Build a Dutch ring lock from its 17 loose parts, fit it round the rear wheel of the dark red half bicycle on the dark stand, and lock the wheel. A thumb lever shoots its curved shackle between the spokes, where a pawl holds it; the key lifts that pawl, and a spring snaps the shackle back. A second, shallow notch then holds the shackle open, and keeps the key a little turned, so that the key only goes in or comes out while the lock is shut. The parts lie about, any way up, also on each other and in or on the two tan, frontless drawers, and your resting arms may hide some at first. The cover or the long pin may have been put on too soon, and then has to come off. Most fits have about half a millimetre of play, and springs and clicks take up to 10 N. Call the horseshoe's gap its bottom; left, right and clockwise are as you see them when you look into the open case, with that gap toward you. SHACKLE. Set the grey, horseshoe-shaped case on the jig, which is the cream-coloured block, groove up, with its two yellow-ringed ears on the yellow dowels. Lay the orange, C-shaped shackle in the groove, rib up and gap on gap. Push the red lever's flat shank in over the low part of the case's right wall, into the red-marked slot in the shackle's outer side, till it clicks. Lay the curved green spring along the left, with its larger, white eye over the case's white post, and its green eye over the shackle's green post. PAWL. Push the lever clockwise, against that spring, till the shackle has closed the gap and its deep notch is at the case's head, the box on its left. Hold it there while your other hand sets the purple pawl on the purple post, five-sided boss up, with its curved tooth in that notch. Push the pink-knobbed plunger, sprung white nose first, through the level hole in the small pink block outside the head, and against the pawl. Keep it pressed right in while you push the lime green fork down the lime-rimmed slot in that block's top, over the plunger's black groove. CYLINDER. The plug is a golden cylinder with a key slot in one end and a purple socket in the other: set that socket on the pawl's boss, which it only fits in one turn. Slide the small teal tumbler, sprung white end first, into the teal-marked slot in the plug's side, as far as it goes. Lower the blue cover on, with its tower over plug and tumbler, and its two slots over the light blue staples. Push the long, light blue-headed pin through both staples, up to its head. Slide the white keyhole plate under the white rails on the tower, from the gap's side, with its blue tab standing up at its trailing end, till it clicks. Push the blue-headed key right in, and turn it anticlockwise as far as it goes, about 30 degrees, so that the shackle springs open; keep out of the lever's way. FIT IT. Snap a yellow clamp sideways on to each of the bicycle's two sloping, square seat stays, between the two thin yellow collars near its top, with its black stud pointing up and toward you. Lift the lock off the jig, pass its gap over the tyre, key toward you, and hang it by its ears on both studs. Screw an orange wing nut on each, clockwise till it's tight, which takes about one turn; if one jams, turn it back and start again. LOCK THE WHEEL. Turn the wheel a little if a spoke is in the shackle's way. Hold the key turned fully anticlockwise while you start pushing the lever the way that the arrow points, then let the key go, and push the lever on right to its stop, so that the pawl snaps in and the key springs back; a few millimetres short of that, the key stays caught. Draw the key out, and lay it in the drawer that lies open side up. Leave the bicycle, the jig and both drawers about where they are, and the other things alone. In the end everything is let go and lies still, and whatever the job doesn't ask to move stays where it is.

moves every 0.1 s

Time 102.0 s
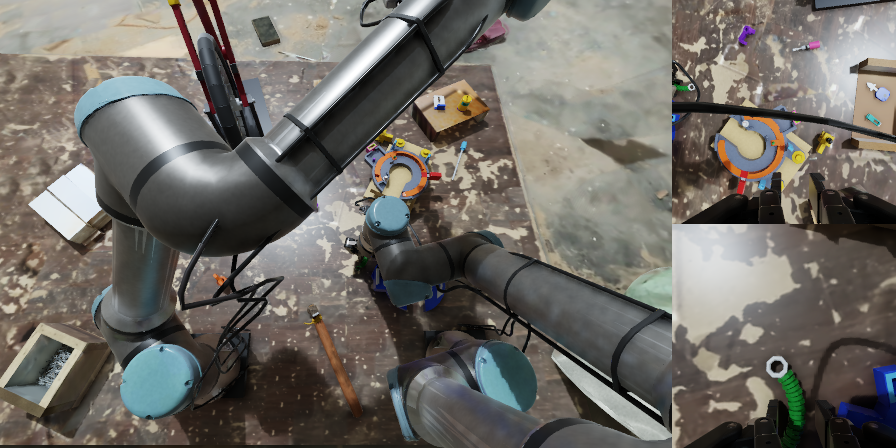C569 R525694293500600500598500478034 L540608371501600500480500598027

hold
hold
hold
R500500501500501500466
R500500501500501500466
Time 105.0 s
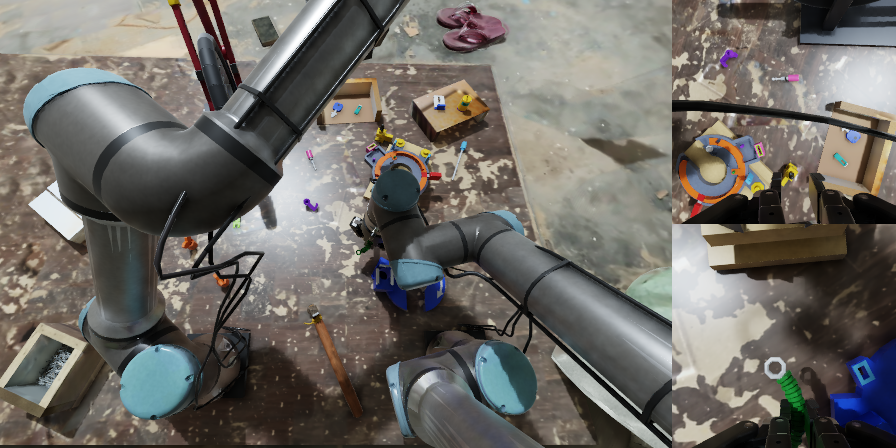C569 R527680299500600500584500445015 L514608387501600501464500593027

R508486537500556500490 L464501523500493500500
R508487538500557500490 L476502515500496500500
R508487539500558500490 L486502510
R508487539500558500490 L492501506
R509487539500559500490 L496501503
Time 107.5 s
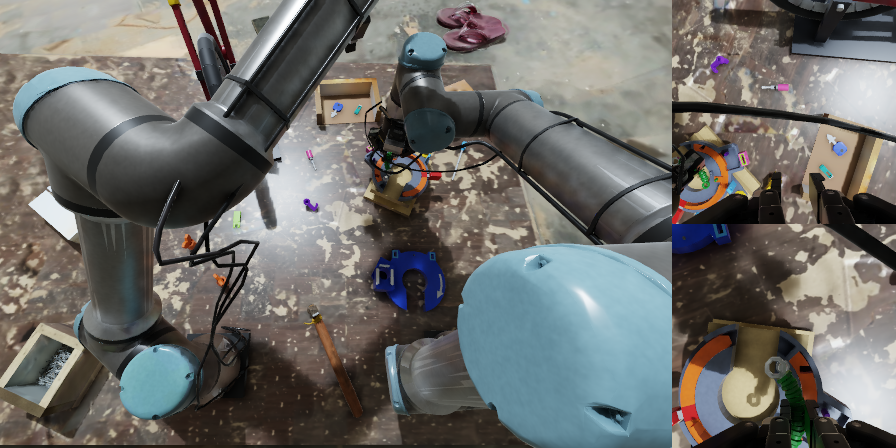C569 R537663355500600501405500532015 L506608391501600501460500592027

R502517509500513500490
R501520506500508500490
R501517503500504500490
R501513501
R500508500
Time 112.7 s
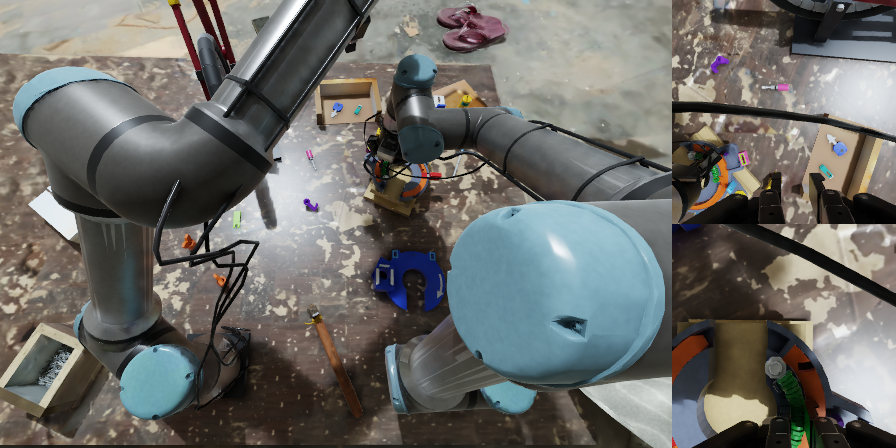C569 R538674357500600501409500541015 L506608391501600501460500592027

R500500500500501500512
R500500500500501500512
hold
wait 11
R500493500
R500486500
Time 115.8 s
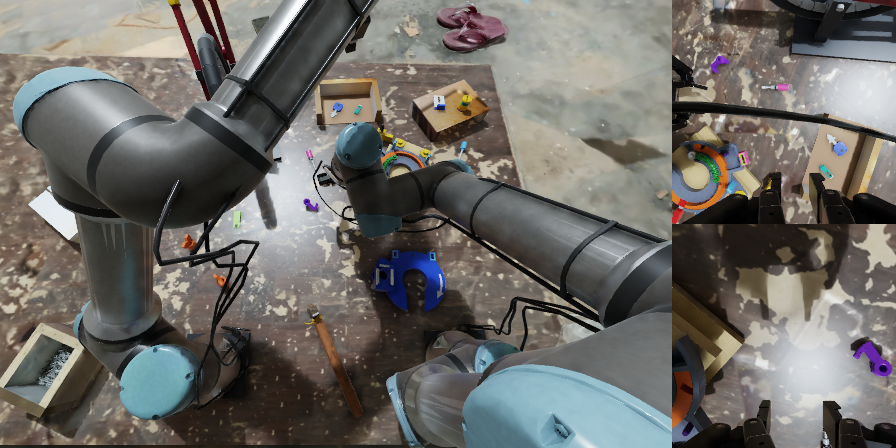C569 R504670340493593535407506465047 L506608391501600501460500592027

R432515463521454495500
R441513468518461496500
R449512472516466496500
R461509478512474497500
R470508483509480497500
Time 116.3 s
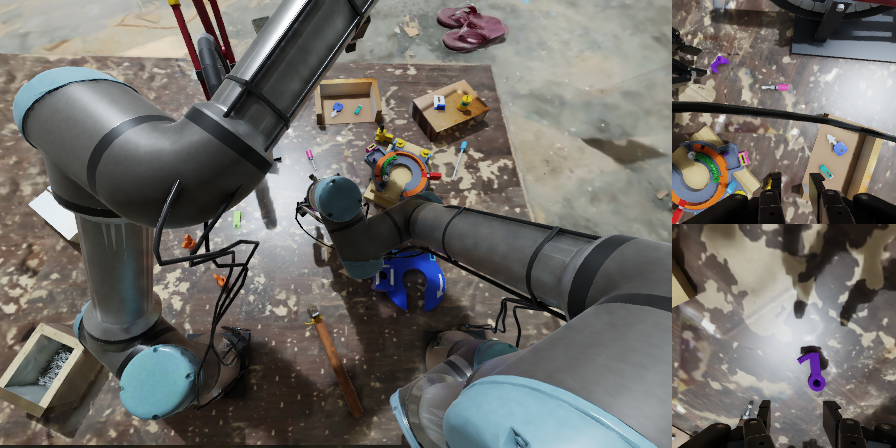C569 R487673331480586547427519434047 L506608391501600501460500592027

R481506488506487498500
R489505492503492499500
R494504495502496499500
R497503497
R499502498
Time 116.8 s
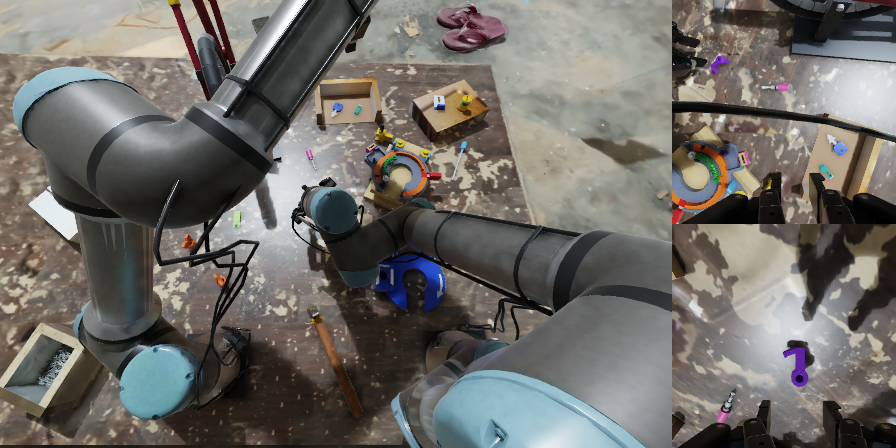C569 R483674329476584549434523429047 L506608391501600501460500592027

R500502499
R500502499
hold
hold
hold
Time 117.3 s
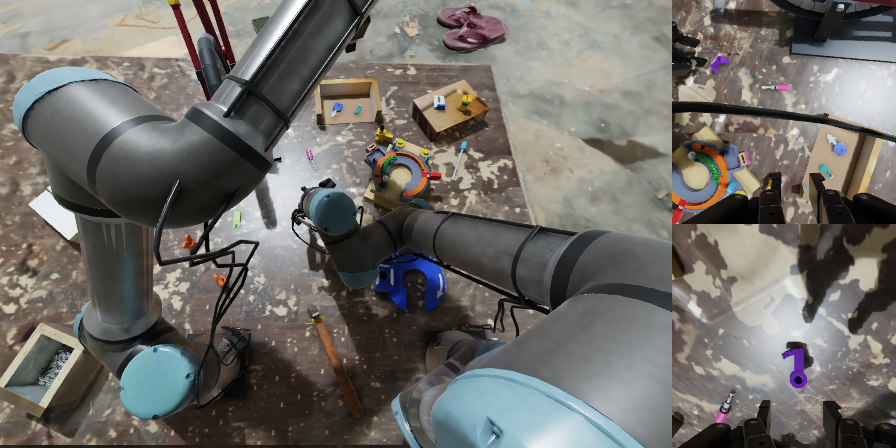C569 R483674328477584549434523429047 L506608391501600501460500592027

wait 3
R500506501
R500512501
R499523503
R498533505
R496536509
R495536512
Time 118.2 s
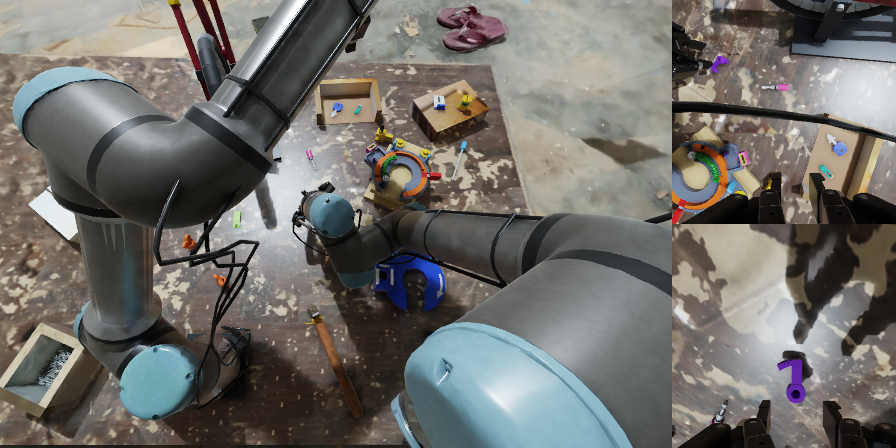C569 R482682329477584549434523429047 L506608391501600501460500592027

R494530512
R494524512
R495519510
R496515509
R497510507
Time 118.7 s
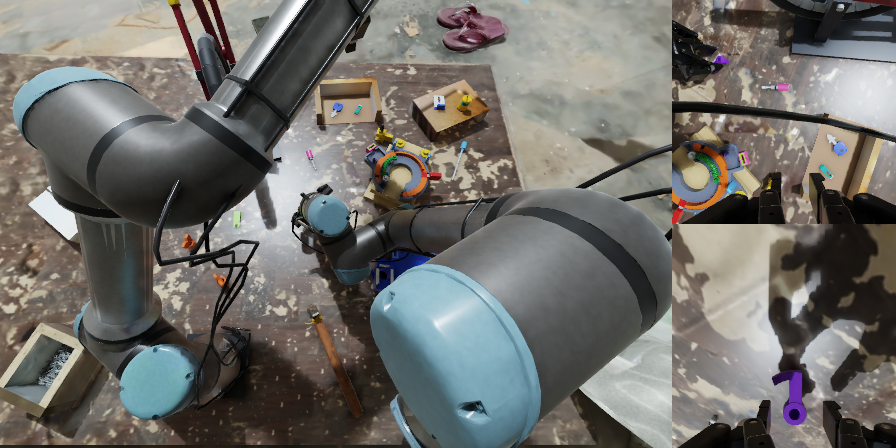C569 R481689332477584548434523429047 L506608391501600501460500592027

R498506505
R499503503
R499501502
hold
hold
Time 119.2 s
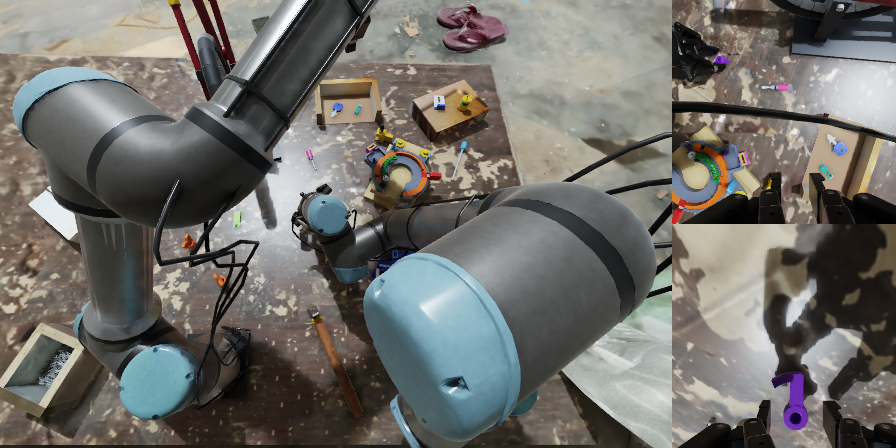C569 R480690333477584549434523429047 L506608391501600501460500592027

hold
hold
hold
R500499500500500500460
R500499500500500500460
R500500500500500500460
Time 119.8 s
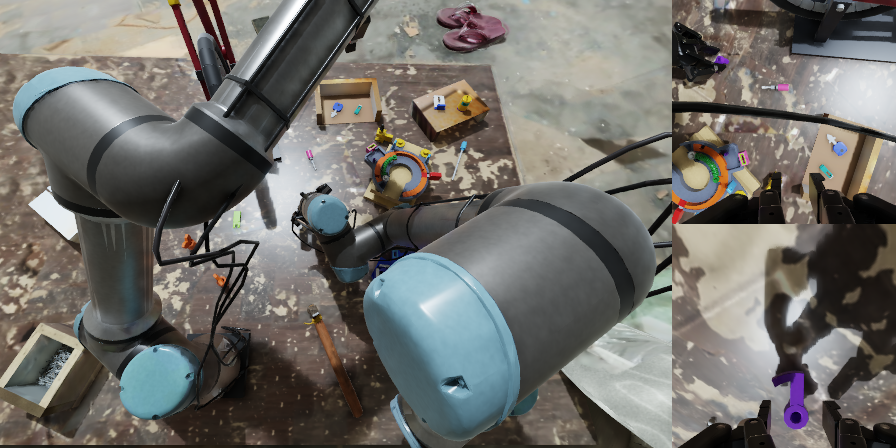C569 R480690333477584549434523429039 L506608391501600501460500592027

hold
R500500500500500500469
R500500500500500500480
R500500500500500500480
R500500500500500500480
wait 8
R500494500
R500487500
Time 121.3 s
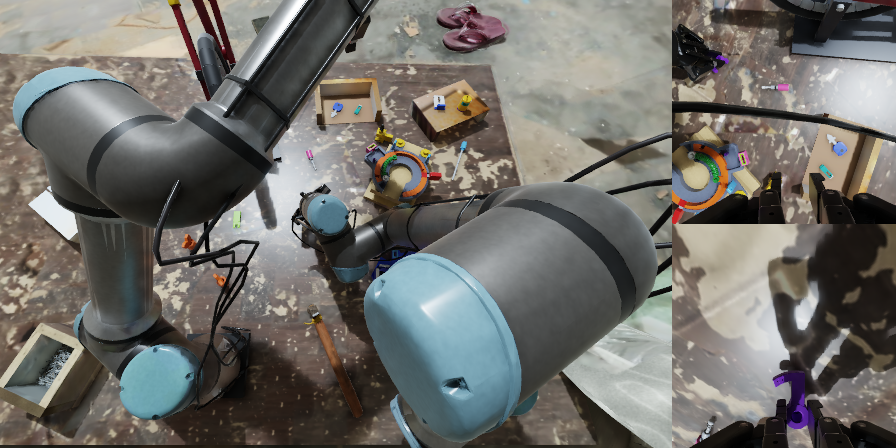C569 R480690333477584549434523429021 L506608391501600501460500592027

R500475500499500501490
R500465500
R500461500496499502490
R500459501493499502490
R503459501486498503490
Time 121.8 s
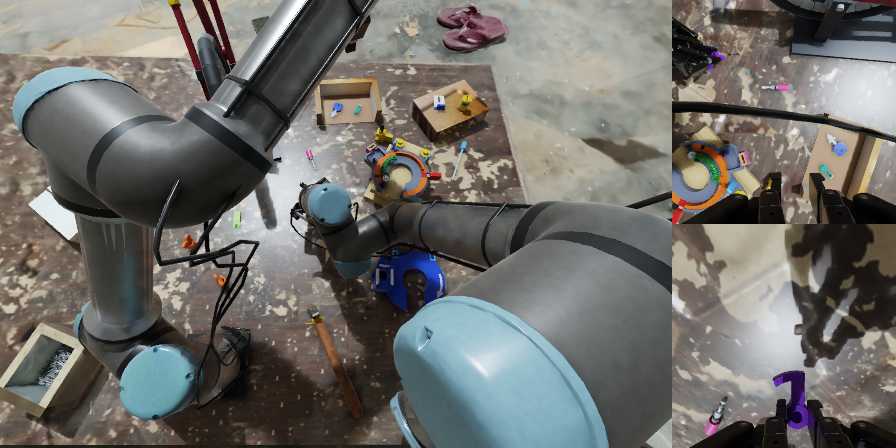C569 R480680333475585546434520428021 L506608391501600501460500592027

R506459502480497504490
R515457502472496505490
R523455501465495505490
R534453498458495506490
R543451496453494507490
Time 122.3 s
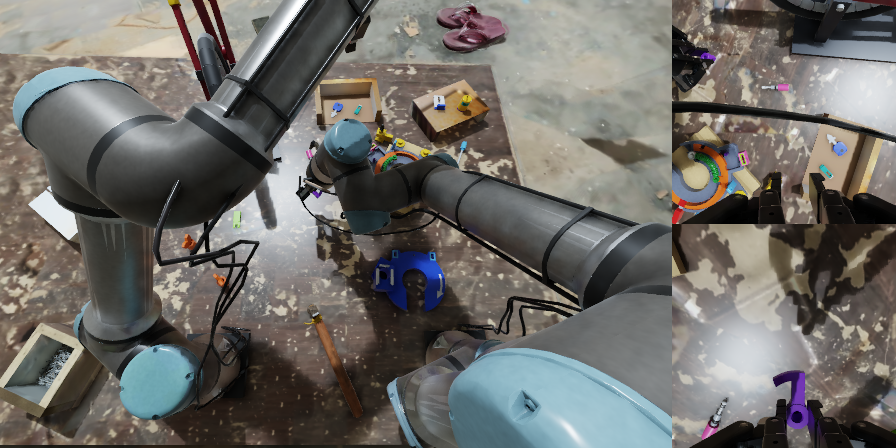C569 R485669334471594517437495422021 L506608391501600501460500592027

R551448491450495509490
R555445488448495511490
R556441485446496513490
R555439483445497515490
R551434484445498516490
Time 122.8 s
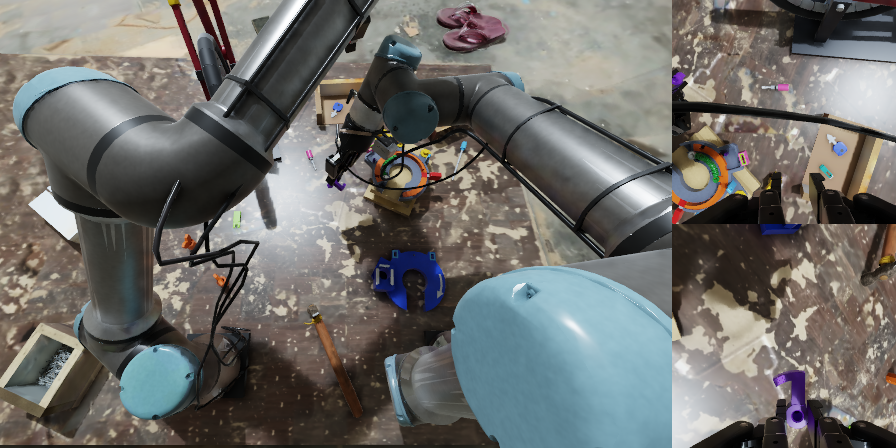C569 R501654331463586466444450434021 L506608391501600501460500592027

R548429484444499516490
R541424488444498516490
R536421492445498515490
R526421498447497513490
R519423503449495511490
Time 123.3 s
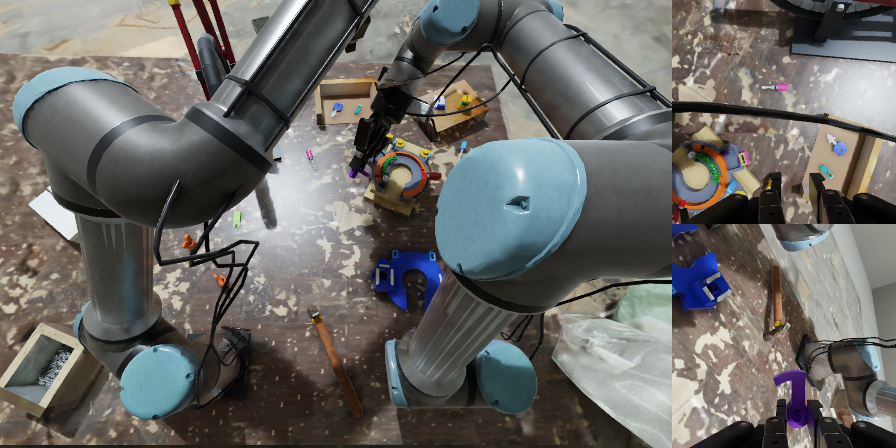C569 R513632328455548425455415473021 L506608391501600501460500592027

R509429509453493508490
R501435512457491506490
R493446514463490504490
R487454515468489502490
R486466513475490501490
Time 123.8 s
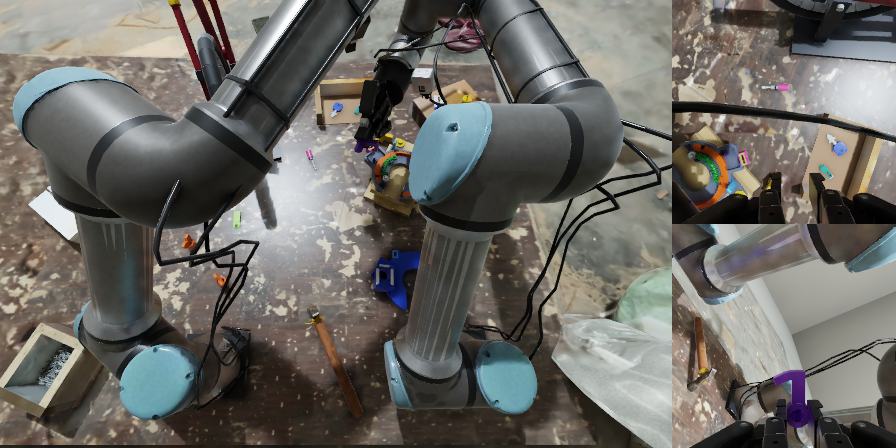C569 R513613331460509409460409508021 L506608391501600501460500592027

R487475511481492500490
R490484507488494500490
R494491504493496500490
R496496502496498500490 L495496501502499499505
R498499501 L491493503504499499505
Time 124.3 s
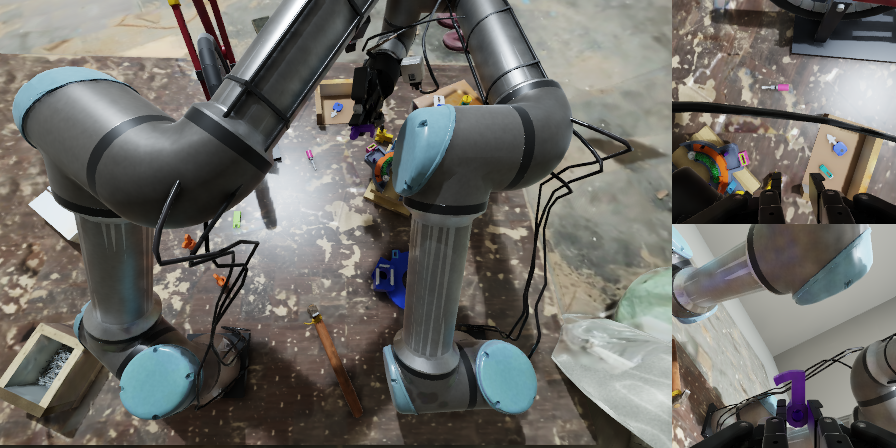C569 R510608333466498406459410517021 L506608391502600501460500592027

L481485505508498497505
L472478508511497496505
L463472507517497494500
L456467506521496493500
L455467500524497493500
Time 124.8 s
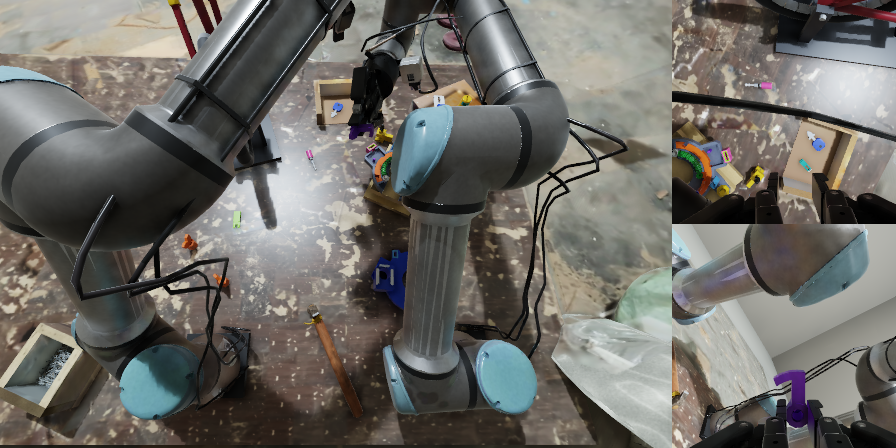C569 R510608333466497406459410518021 L498602393506599514457489590031

L457469495526497493500
L463475487526498494500
L468480481527498495500
L475487471528499495500
L482493462529500495500
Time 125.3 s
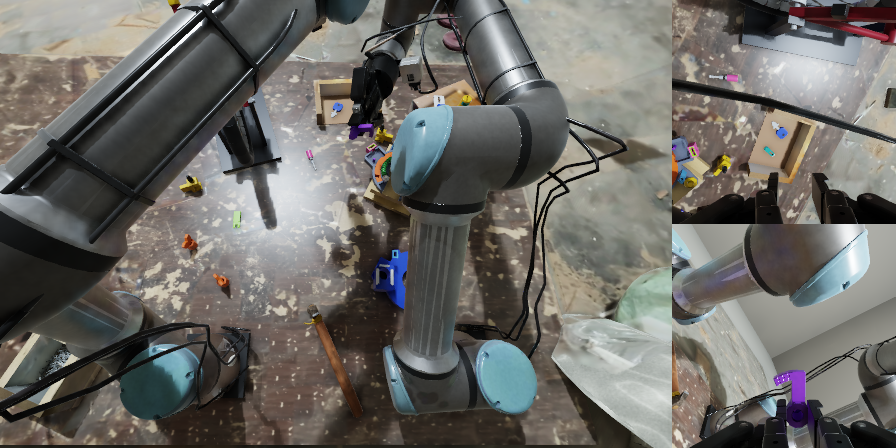C569 R510608333466497406459410518021 L487594389511591541454468583031

L489501449532501493500
L494507439534501492500
L499514425536501489500
L501518414537501486500
L502521406537501482500
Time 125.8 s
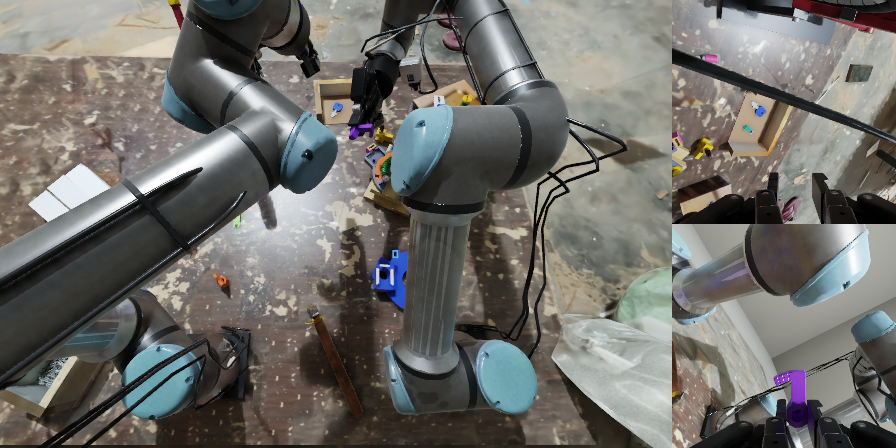C569 R510608333466497406459410518021 L487596370518569570451444567031

L501522400536501478500
L498519401534500474500
L496517402532500471500
L496513412528500470500
L497509420525500471500
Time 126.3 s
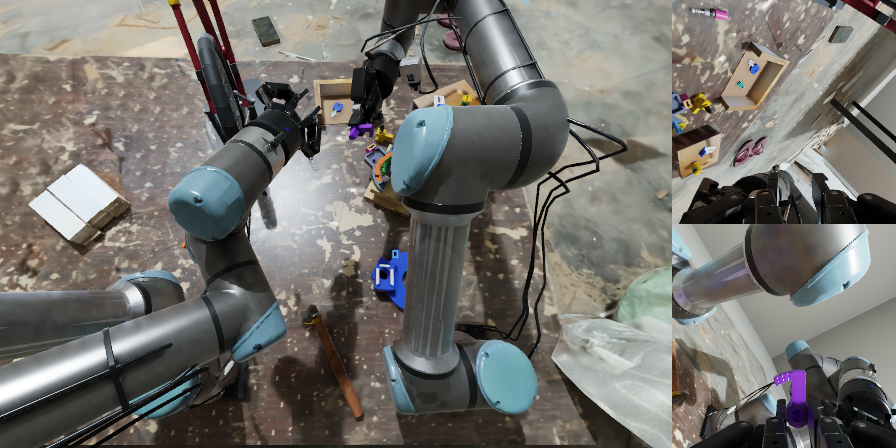C569 R510608333466497406459410518021 L488602342531533589437438546031

L501507433521500475500
L506506444517500479500
L517507451514499485500
L526509456512499490500
L534512459511498496500
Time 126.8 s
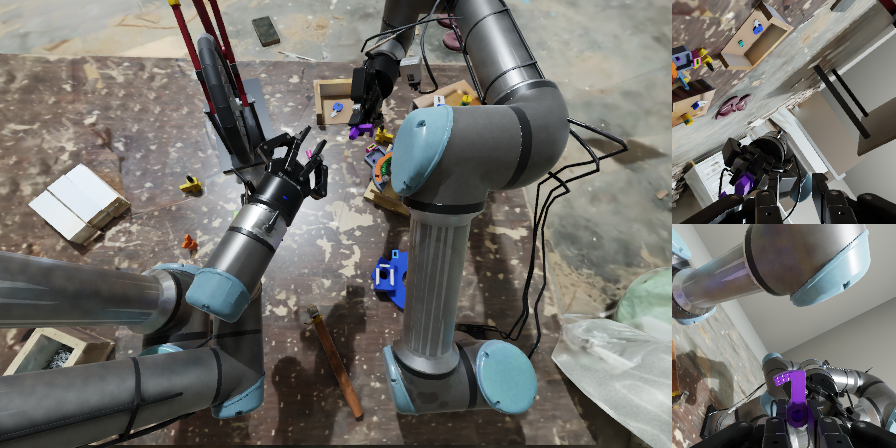C569 R510608333466497406459410518021 L493603325535509593425444534031

L538514462510498501500
L534513469507498503500
L528512475505499504500
L519508483503499503500
L512505490
